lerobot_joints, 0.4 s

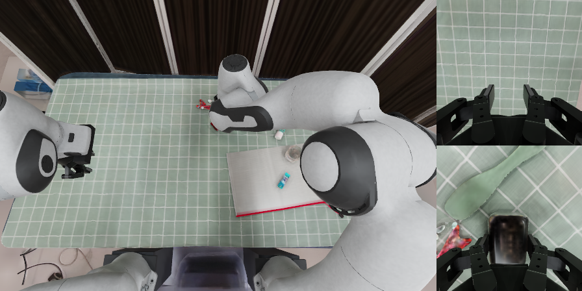R joints -8 39 26 -112 -28 144 36, 580 -64 23, 0 0 -100, -70 -71 0, 50. L joints 11 -30 6 -162 4 131 55, 327 350 214, 0 0 -100, -100 -6 0, 41. Camera 155 -19 878, 33 -1 -94, 3 -100 2
{"right_j1.pos": -8.4, "right_j2.pos": 38.9, "right_j3.pos": 26.2, "right_j4.pos": -111.9, "right_j5.pos": -28.0, "right_j6.pos": 144.0, "right_j7.pos": 35.7, "right_grip.pos": 58, "left_j1.pos": 10.9, "left_j2.pos": -30.5, "left_j3.pos": 6.2, "left_j4.pos": -161.7, "left_j5.pos": 4.2, "left_j6.pos": 131.4, "left_j7.pos": 55.4, "left_grip.pos": 48}

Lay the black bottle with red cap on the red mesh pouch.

{"right_j1.pos": -9.6, "right_j2.pos": 35.6, "right_j3.pos": 27.9, "right_j4.pos": -112.5, "right_j5.pos": -25.8, "right_j6.pos": 141.5, "right_j7.pos": 34.3, "right_grip.pos": 12, "left_j1.pos": 10.9, "left_j2.pos": -30.5, "left_j3.pos": 6.2, "left_j4.pos": -161.7, "left_j5.pos": 4.2, "left_j6.pos": 131.4, "left_j7.pos": 55.4, "left_grip.pos": 48}
